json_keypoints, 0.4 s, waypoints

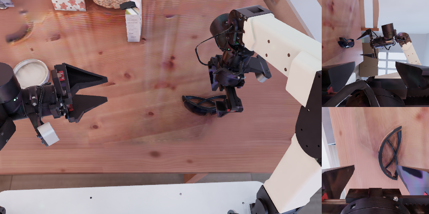R 277 -215 93, -24 3 -97, 97 -3 -24, 86. L 253 65 211, 22 -97 -10, 2 -10 99, 86. Camera -2 -2 725, 38 -10 -92, -5 -100 8
{"right": {"points": [306.4, -218.0, 209.7, 225.7, -213.2, 106.3, 328.7, -216.6, 80.4]}, "left": {"points": [226.2, 181.8, 223.5, 254.1, 60.2, 264.0, 251.7, 70.8, 158.4]}}

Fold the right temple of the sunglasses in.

{"right": {"points": [305.8, -219.2, 222.6, 222.8, -215.3, 120.5, 327.0, -217.7, 92.8]}, "left": {"points": [226.3, 181.8, 223.8, 254.3, 60.1, 264.9, 251.8, 70.9, 157.7]}}
